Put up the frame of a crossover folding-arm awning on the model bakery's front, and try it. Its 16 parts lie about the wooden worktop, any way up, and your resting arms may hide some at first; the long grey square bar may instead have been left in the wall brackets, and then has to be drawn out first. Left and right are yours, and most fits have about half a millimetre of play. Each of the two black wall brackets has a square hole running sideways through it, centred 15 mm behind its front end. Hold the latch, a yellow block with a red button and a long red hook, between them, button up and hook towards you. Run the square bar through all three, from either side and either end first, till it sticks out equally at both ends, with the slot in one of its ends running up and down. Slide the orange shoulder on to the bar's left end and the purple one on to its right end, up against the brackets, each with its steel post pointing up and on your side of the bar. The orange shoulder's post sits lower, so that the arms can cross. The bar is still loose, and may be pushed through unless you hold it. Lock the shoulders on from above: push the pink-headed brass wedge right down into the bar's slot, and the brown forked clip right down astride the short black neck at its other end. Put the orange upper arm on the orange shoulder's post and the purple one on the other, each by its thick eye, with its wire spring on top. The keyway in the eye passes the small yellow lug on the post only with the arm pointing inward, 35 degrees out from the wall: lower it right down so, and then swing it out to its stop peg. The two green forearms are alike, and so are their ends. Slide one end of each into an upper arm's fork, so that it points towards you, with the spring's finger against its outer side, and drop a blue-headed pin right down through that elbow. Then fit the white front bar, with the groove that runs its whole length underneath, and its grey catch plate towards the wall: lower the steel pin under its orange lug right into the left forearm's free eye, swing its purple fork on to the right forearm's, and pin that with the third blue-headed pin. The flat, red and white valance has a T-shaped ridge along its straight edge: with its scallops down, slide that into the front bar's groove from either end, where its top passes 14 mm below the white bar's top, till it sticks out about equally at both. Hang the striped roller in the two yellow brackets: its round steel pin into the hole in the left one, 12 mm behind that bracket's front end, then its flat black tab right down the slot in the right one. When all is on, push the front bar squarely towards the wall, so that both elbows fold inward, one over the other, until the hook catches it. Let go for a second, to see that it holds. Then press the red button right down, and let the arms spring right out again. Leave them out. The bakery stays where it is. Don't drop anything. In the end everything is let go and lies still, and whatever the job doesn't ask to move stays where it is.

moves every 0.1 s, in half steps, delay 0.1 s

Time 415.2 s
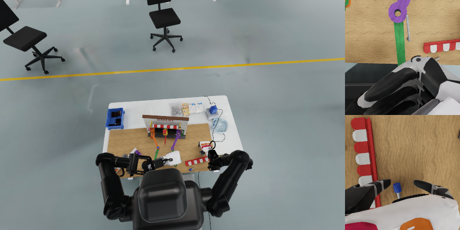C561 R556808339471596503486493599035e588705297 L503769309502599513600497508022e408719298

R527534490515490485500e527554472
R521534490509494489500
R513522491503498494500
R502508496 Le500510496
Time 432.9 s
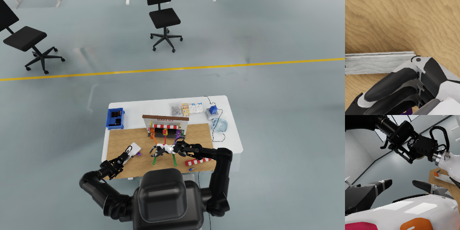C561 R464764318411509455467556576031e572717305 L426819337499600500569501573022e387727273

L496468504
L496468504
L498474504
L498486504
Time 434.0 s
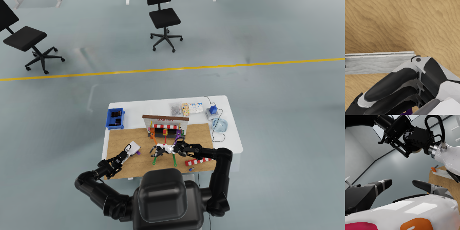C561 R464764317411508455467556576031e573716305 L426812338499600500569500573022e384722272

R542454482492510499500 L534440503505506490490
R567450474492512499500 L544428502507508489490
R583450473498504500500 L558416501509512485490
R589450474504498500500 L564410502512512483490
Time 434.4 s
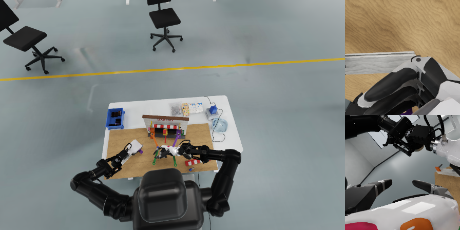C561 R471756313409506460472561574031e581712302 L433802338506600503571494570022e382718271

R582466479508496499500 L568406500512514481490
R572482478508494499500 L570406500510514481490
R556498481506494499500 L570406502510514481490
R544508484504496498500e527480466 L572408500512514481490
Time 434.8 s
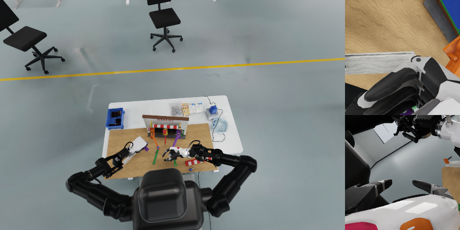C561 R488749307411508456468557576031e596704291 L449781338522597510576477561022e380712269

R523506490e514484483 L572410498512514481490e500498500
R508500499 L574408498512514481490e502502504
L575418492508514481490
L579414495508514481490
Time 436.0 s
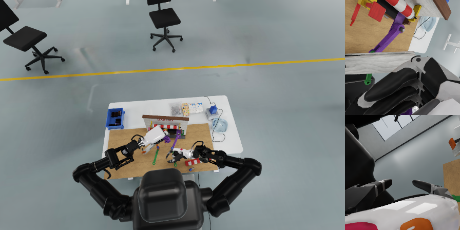C561 R492749305411509455467556576031e599701287 L490731337560578517572438531022e387712281

L518488498
L506498499
L502498502
hold
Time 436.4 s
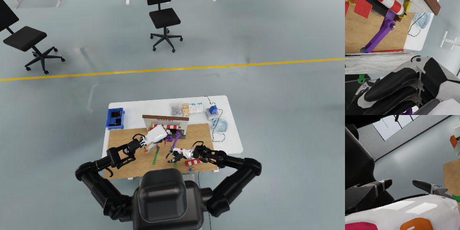C561 R492749305411509455467556576031e598701287 L493728337562576517571436529022e388713283

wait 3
R495486510504500502500
R490474521510500503500
R483484555524502504500
R479502580534502507500
R480510593535502509500
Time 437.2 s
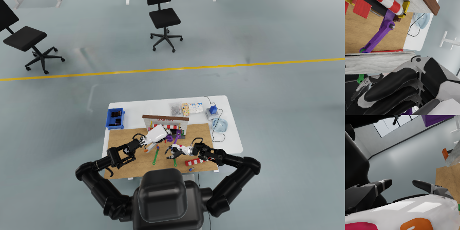C561 R490747313411513456466545583031e597702289 L493728337563576517571436529022e388713283

R480514595535500509500
R479504582533500511500
R480494569529502511500
R478486542521502508500
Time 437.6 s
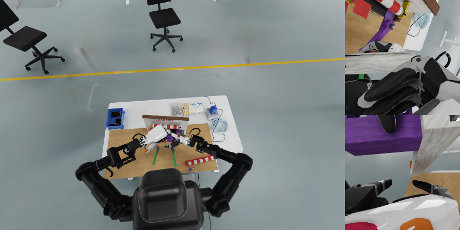C561 R487748330410517460464522591031e592706294 L493728337563576517571436529022e388713283

R474482524515502507500
R483490509508500505500
R494498503
hold
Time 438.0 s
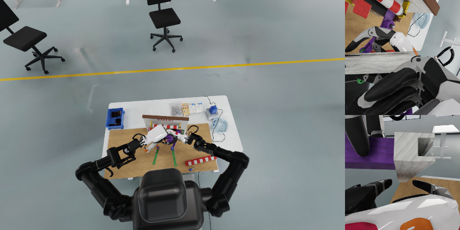C561 R483745336409517463464509593031e589708297 L493728337563576517571435529022e388713283

hold
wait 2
R488500497
R480500494
R481502492
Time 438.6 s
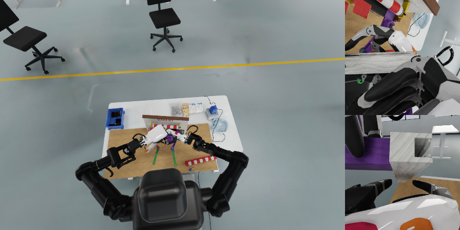C561 R481746336408517464465509593032e588709297 L493728337563576517571435529022e388713283

R485500493
R485502493
R485502493
R488502495
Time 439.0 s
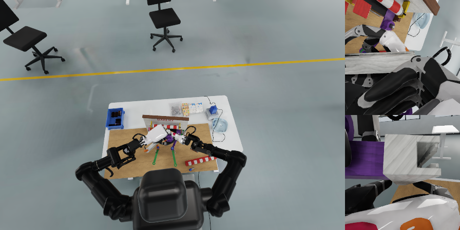C561 R478746335408517464465509593032e586709299 L493728337563576517571435529022e388713283

R488502495
R488502495
R492502495500498498493
R496502498500498498493
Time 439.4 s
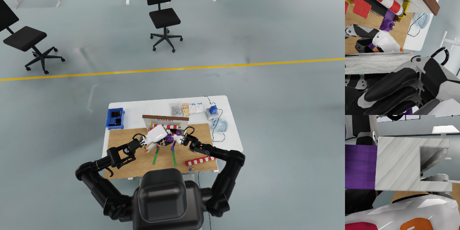C561 R476746334409517463464509593032e585710299 L493728337563576517571435529022e388713283

hold
hold
hold
hold
R500500500500500500473
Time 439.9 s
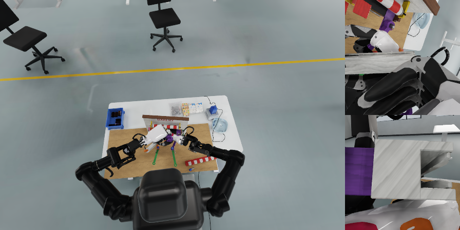C561 R476746334409517463464509593030e585710300 L493728337563576517571435529022e388713283

R500500500500500500473
R500500500500500500482
R500500500500500500482
R500500500500500500482
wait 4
L500500500500500500514
L500500500500500500506
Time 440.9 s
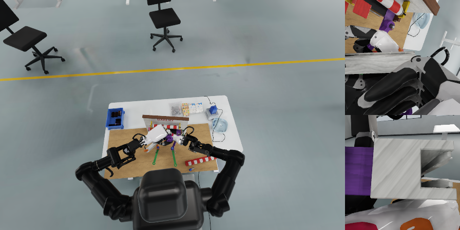C561 R476746334409517463464509593022e584710300 L493728337563576517571435529022e388713283

hold
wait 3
L500500500500500500509
L500500500500500500509
L500500500500500500506
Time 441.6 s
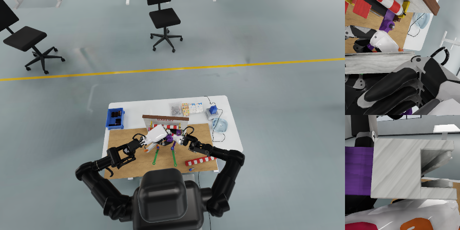C561 R476746334409517463464509593022e584710300 L493728337563576517571435529024e388713283

hold
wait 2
L500500500500500500507
L500500500500500500507
L500500500500500500505
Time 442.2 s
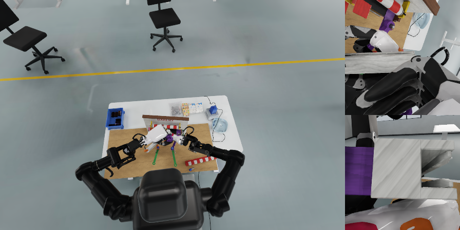C561 R476746334409517463464509593022e584710300 L493728337563576517571435529028e388713283

hold
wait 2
L494494497
L488488497
L476476494
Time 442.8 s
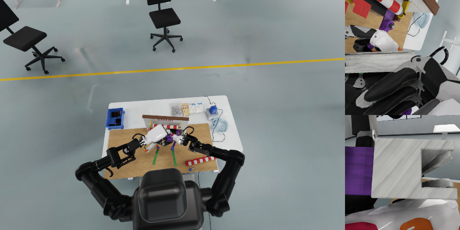C561 R476746334409517463464509593022e584710300 L493727337563576517570435529029e388712282

L468466493
L476480496
L490496499
hold
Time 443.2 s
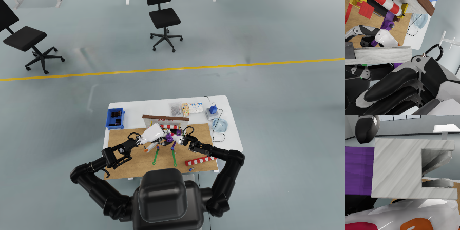C561 R476746334409517463464509593022e585710300 L489722336563576517570435529029e385709279

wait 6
R498492498494506503490 L488490501
R496482496487510507490 L478478500
R491488491477514514490 L466462501
R491500493470520519490 L458454498
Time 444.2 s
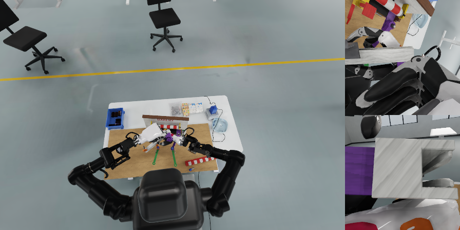C561 R475744334406511467468515594022e585711299 L486719336563576516570435529029e383707277

R489510489464522523490 L458452500
R487508487460524525490 L462456499
R487510485458524526490 L470464499
R487510485457524528490 L474474502
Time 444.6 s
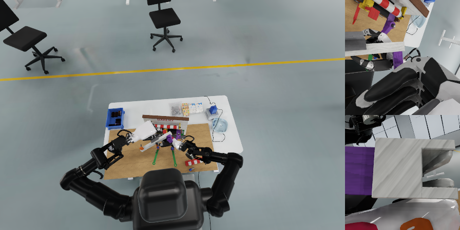C561 R472745332402488484481535592022e585719298 L479710335563576516570435529029e380701272

R489516485460522527490 L484486503
R490516481462520525490 L492496503
R494520481468518521490
R496522482472516520490
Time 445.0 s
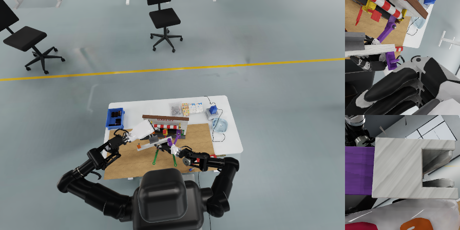C561 R470746330404471504487555582022e583730295 L476707335563576517571436529029e379699270

R497526484479512516490
R497526484485508513490
R499516490491504507490
R498506496
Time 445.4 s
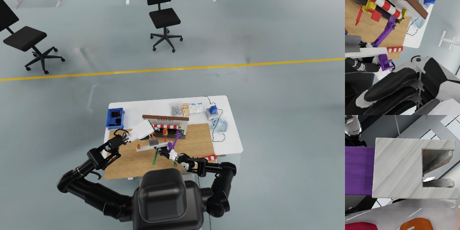C561 R470751327410461518487566574022e581740290 L476707335563576517571436529030e379699270

hold
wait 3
L499502490493500491500
L498504476487498485500
L494520457480496476500
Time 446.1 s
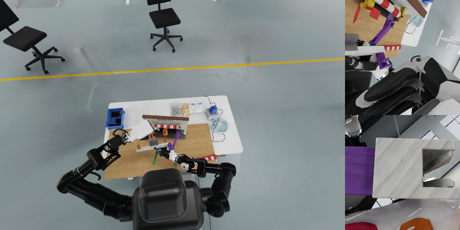C561 R469752327410461519487566574022e581741289 L476707334566574515568433531030e378699268

L490532449473496469500
L487548445465494465500
L487552441461492460500
L485552442459492458500
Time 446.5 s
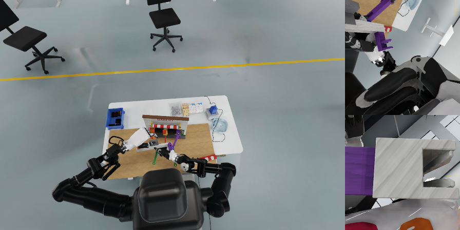C561 R469752327410461519487566574022e581741289 L474713324582557505549426547030e376701259

L485550446461492458500
L486550451461492458500
L488546453460494456500
L490542457460494456500e506558458
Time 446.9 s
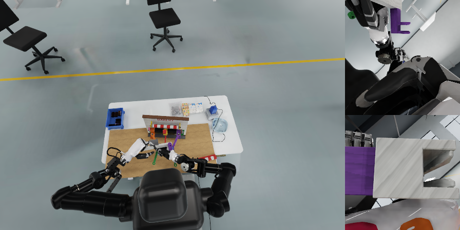C561 R469751327410461519487566574022e581741289 L471723313595530498523431568030e375706251

L487542463462492456500e509566449
L485552465456490456505
L487548469458490456505
L486540475462490456500
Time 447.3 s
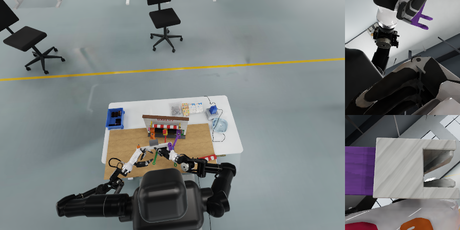C561 R469751327410461519487566574022e581741289 L468731305600498499500449586031e376716242

L486540479462490456500e530558434
L487538485462490456500e535556427
L485544485458488454500
L485538493462488456500
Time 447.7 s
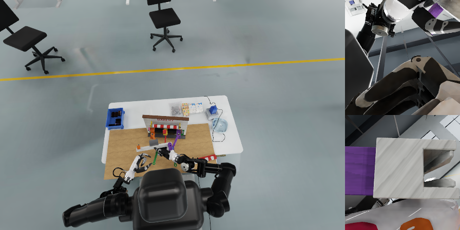C561 R469751327410461519487566574022e581741289 L466738302596473509483472595031e381725233

L484538499462490456500
L483534507464490457500e543534440
L485534511463488459500e550532434
L485540515460486456500
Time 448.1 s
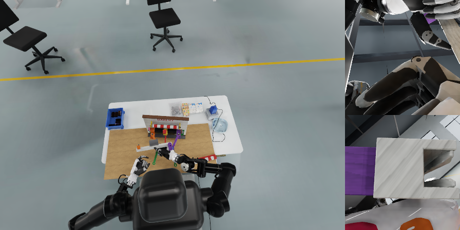C561 R469751327410461519487566574022e581741289 L462747302580447529472510595031e388732223

L484536527462486456500
L485530537465486459500e545530470
L486526543469488463500e549532472
L490522543473488466500
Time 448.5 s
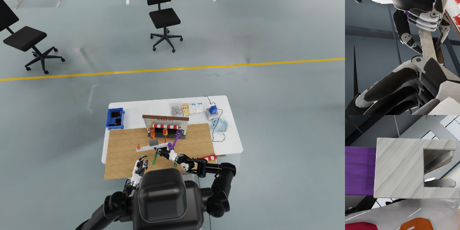C561 R469751327410461519487566574022e581741289 L458753307562439550470540587031e395737217

L492514547479490470500
L498502546486492479500
L502494542491496485500
L504490524497498492500
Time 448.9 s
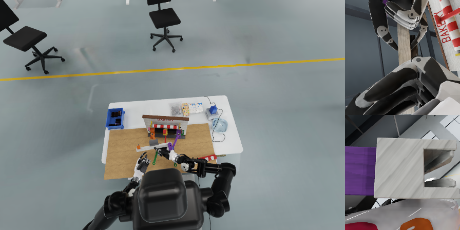C561 R469751327410461519487566574022e581741289 L456758316545439565474561575031e401743216

L505490508
L504492502
L504494502
L504494500
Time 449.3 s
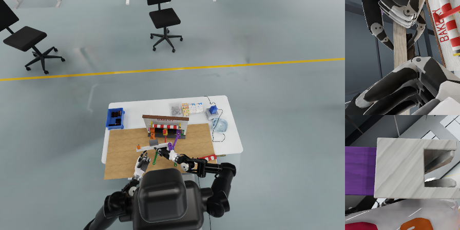C561 R469751327410461519487566574022e581741289 L457758319542439567475563573031e402744218

L504494500
L502496500
hold
hold
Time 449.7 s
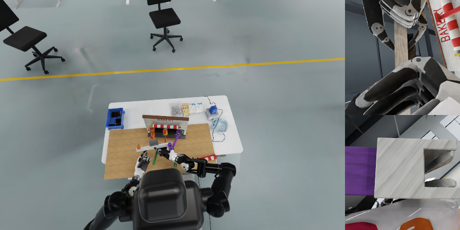C561 R469751327410461519487566574022e581741289 L457757319542438567475563574031e402745218

L505492508
L511484517
L507484513
L507486513
L509486517
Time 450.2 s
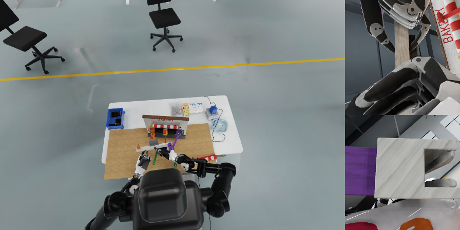C561 R469751327410461519487566574022e581741289 L458755321542438567475563574031e402746220

L509484515
L507486513
L503494506502500500493
L500496502502500500493
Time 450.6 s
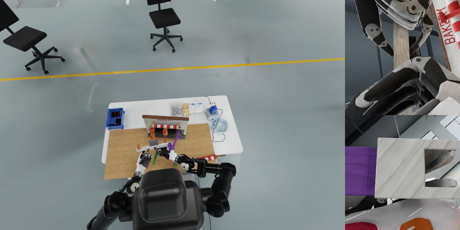C561 R469751327410461519487566574022e581741289 L460753324542438567475563574031e403748222

hold
hold
hold
hold
L500502500500500500473
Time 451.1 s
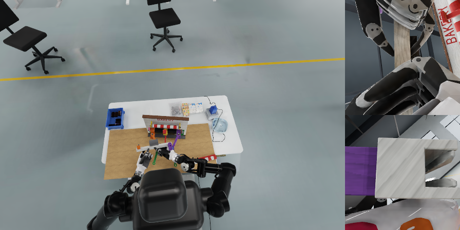C561 R469751327410461519487566574022e581741289 L460752324542438566475562574030e404748222

L500502500500500500473
L500502500500500500481
L500502500500500500481
L500500500500500500481
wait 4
R500500500500500500514
R500500500500500500507
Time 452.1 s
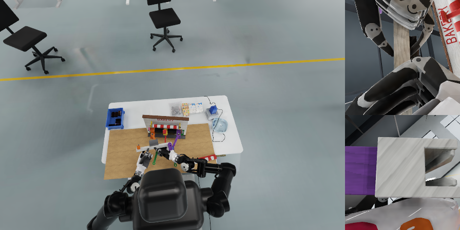C561 R469751327410461519486566574022e581741289 L460752324542438566476562574023e403748222

hold
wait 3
R500500500500500500509
R500500500500500500509
R500500500500500500506
